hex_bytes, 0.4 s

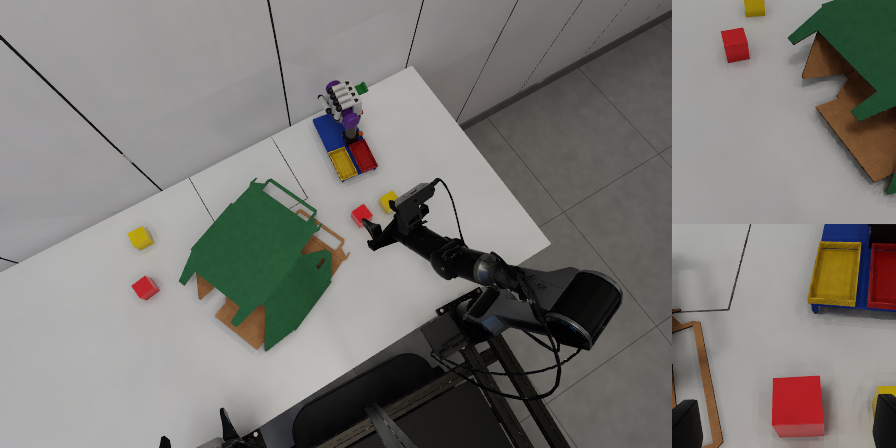R 100 897 323, -55 57 61, 80 13 59, 74. L -246 791 -119, -37 54 76, 91 2 42, 100. Camera 1038, 0 95 31, 100 0 0

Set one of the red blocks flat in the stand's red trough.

6C080E94C79C80F79F56A800800800800800800000
